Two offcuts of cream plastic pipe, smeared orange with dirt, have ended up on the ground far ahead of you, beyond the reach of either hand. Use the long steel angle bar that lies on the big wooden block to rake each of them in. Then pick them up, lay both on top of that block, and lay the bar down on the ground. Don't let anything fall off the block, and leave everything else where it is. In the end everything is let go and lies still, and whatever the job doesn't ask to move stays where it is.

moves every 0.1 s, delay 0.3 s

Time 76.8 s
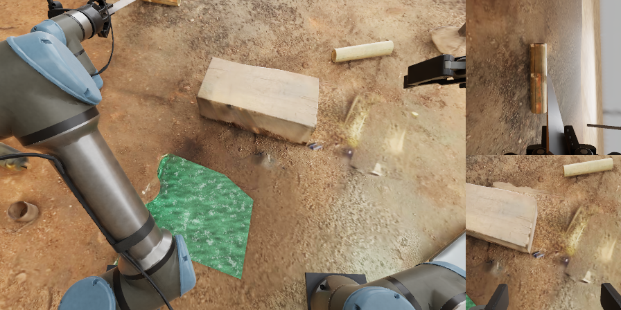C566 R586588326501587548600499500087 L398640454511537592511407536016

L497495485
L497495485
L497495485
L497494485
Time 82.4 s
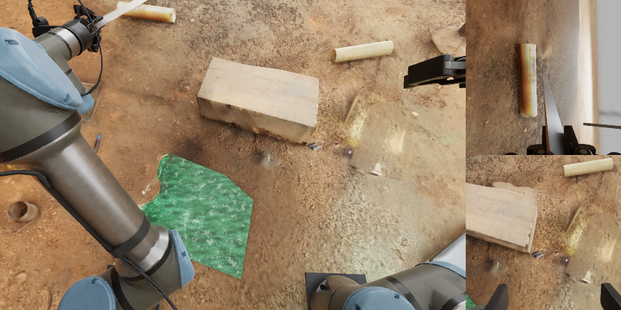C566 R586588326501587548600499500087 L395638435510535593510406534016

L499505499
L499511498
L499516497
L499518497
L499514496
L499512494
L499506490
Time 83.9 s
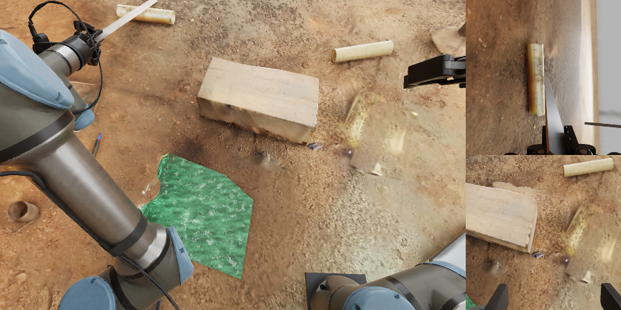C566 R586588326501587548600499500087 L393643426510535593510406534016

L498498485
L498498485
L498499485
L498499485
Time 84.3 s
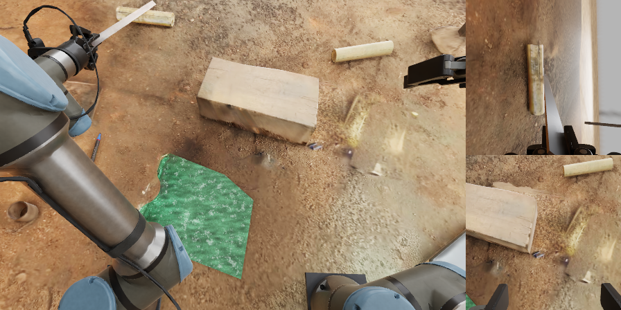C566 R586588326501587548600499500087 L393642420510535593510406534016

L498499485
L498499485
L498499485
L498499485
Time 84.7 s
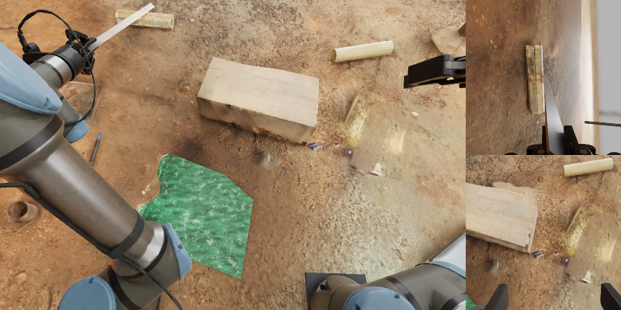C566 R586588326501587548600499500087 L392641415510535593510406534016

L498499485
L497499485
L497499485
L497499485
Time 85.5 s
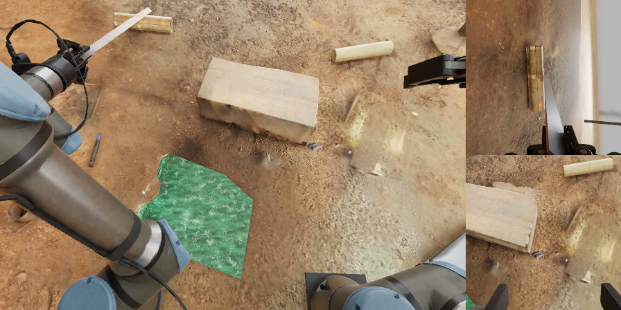C566 R586588326501587548600499500087 L390640404510535593510406534016

L498499485
L498499485
L498499485
L498500485
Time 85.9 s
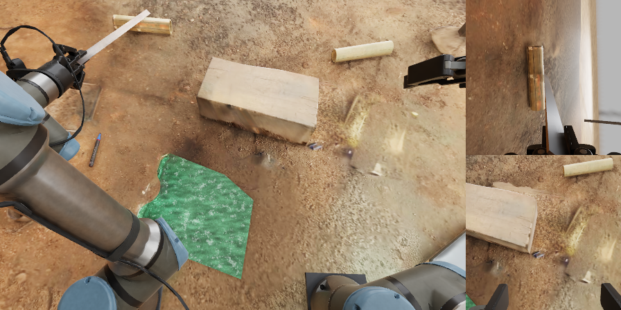C566 R586588326501587548600499500087 L390639398510535593510406534016

L498500485
L498499485
L498499485
L498499485
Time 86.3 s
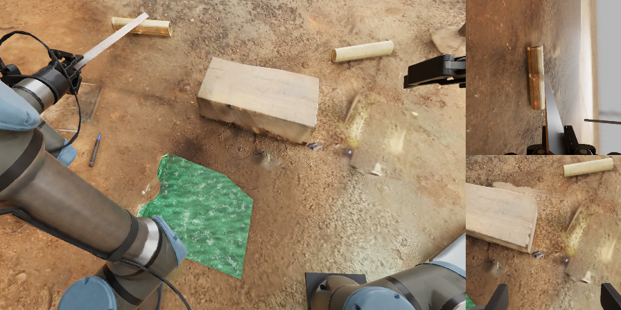C566 R586588326501587548600499500087 L389638393510535593510406534016

L498499485
L497499485
L497499485
L498499485
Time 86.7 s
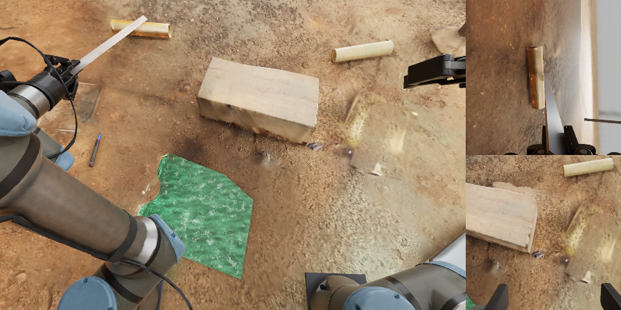C566 R586588326501587548600499500087 L389638387510535593510406534016

L498499485
L498500485
L498500485
L498500485
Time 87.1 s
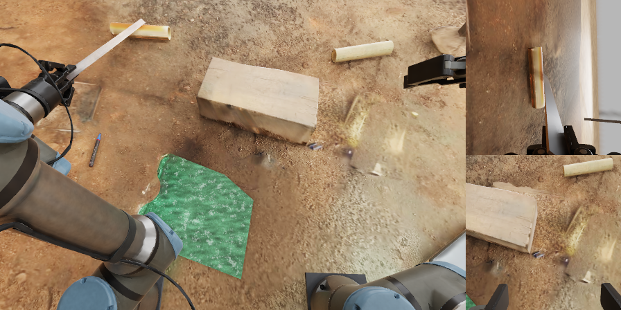C566 R586588326501587548600499500087 L388637382510535593510406534016

L498500485
L498501486
L498502486
L498502490
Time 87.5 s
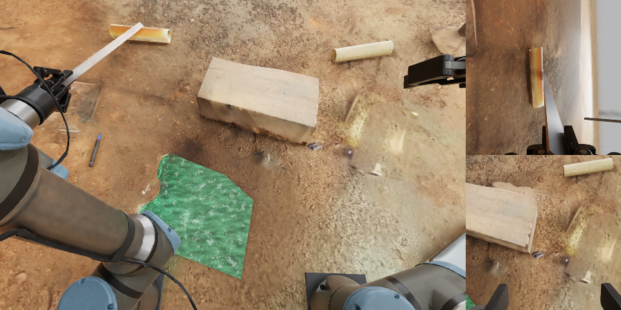C566 R586588326501587548600499500087 L387636377510535593510406534016

L498501491
L499500492
L499500491
L499498493
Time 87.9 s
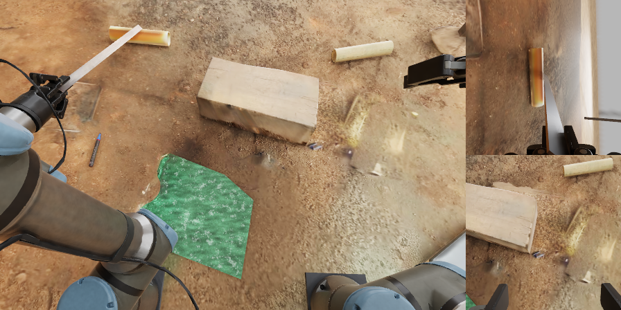C566 R586588326501587548600499500087 L386636372510535593510406534016

L499495494501500500490
L499490496502500499490
L500487498504500499490
L500484500504501499490
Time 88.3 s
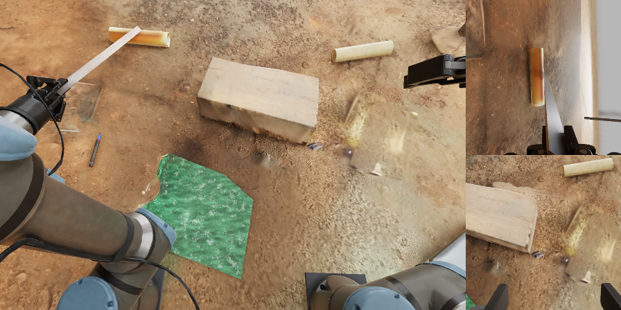C566 R586588326501587548600499500087 L386636369510535593510406534016

L500484501504501500490
L499490501
L500496500
hold
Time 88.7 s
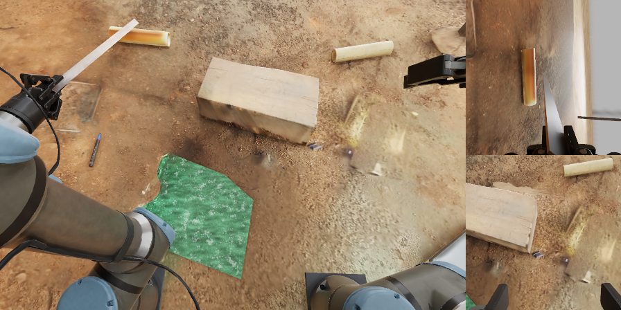C566 R586588326501587548600499500087 L386631368511531595510405530016

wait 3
L497501503
L489501509499499500490
L478502519498497500490
L467503530497495501490
L458505541496494501490
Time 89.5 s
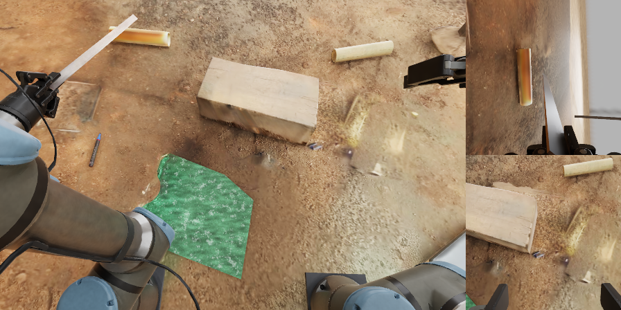C566 R586588326501587548600499500087 L385629369511529595510405528016

L451507551496494502490
L447509560496492501490
L446511568497491501490
L447511575498489501490
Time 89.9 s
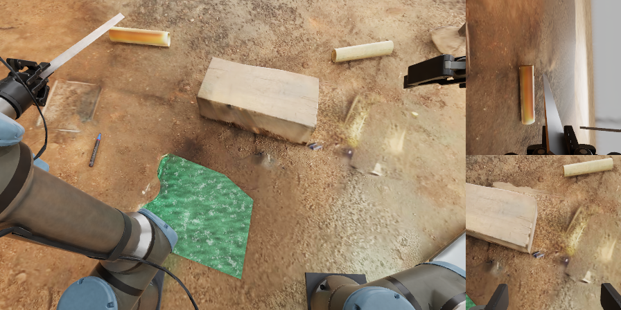C566 R586588326501587548600499500087 L373630380505533594509406533016

L451514581500489502490
L457515584502488501490
L464517585503488500490
L472517583504487500490
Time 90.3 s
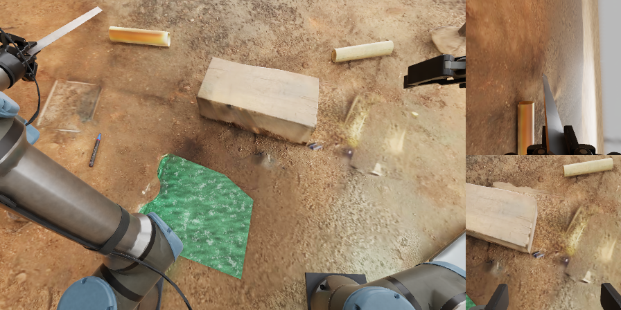C566 R586588326501587548600499500087 L356633402495536593507407537016

L481518579506488500490
L490518573507488499490
L497517566508490498490
L502516557508490498490
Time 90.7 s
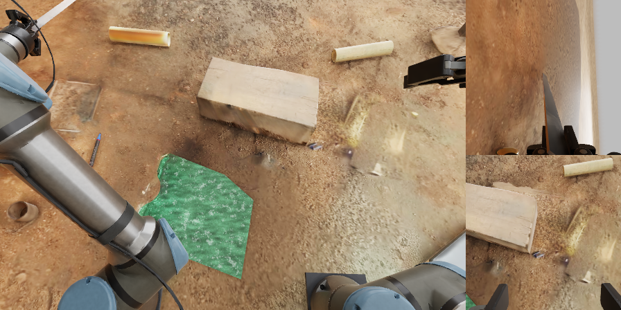C566 R586588326501587548600499500087 L340639436479533592502406534016

L505515547508492498490
L507513536506493498490
L507509526505495498490
L505506515503497499490
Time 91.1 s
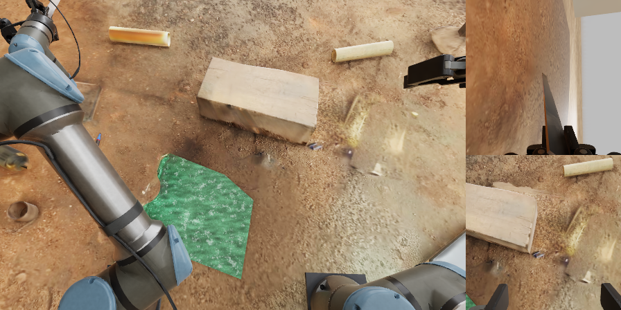C566 R586588326501587548600499500087 L339645459467524591496403524016

L503503507
L501501502
hold
hold
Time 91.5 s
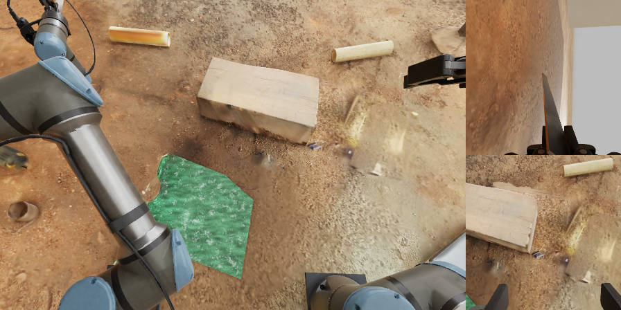C566 R586588326501587548600499500087 L341649468463520591493402519016

hold
L500505500
L500510500
L500513500
L500513500
L500513500
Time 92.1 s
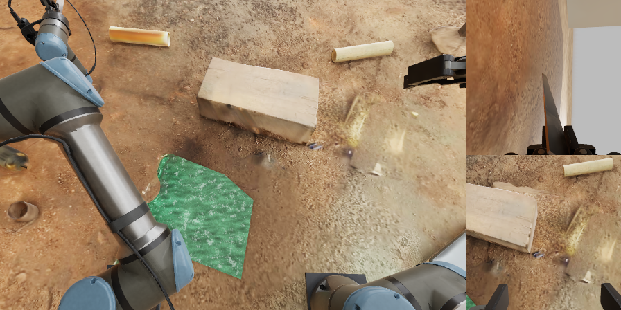C566 R586588326501587548600499500087 L341650468463520591493402518016

L500513500
L500513500
L500513499
L500508500492504521490
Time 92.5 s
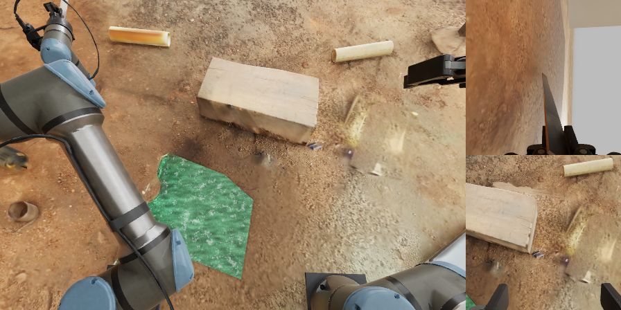C566 R586588326501587548600499500087 L341655468463520591493402518016

L500503500483508541490
L499501500477512556490
L500501500477512555490
L500500499477512555490
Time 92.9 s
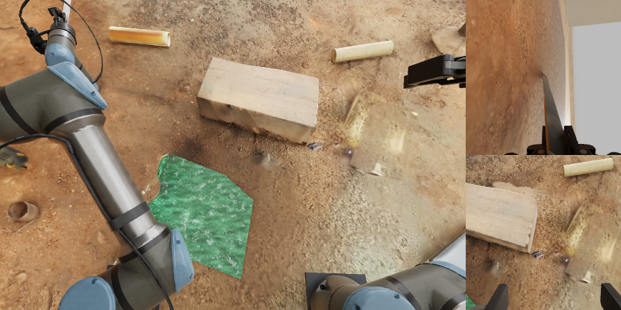C566 R586588326501587548600499500087 L342658468462519591507403524016

L499501499477511555490
L499501499477511555490
L499500500477512556490
L499506499483508535490
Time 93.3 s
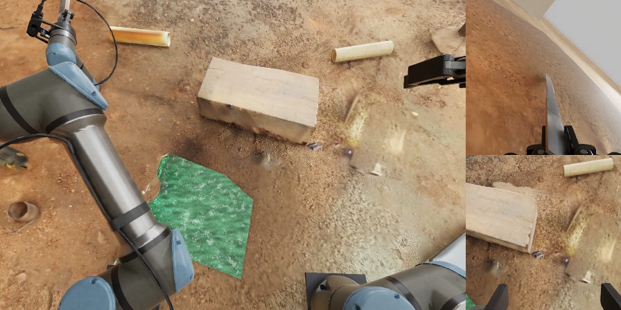C566 R586588326501587548600499500087 L342658468463519591570442541016

L500513498489503513490
L500519497493499497490
L500516498493500497490
L500517498493501497490
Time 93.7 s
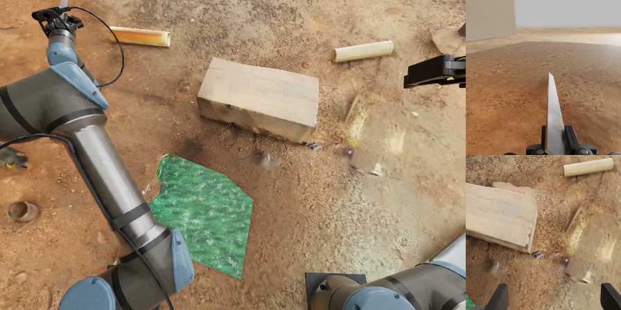C566 R586588326501587548600499500087 L342658468463519591593501537017

L500518498493501497490
L500516497494500497490
L500515497494500498490
L500515497493500498490
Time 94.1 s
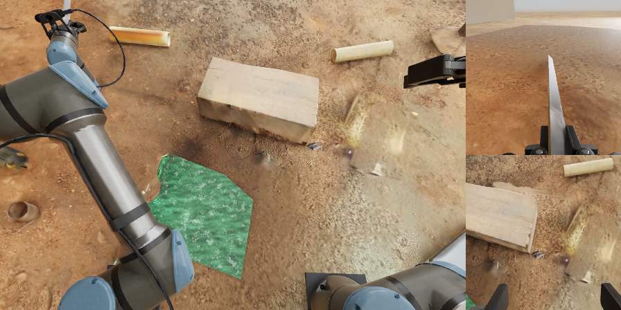C566 R586588326501587548600499500087 L342665468464529589593500537018

L500515498493500498490
L500514498493500497490
L501515498494500497490
L501515497494500497490
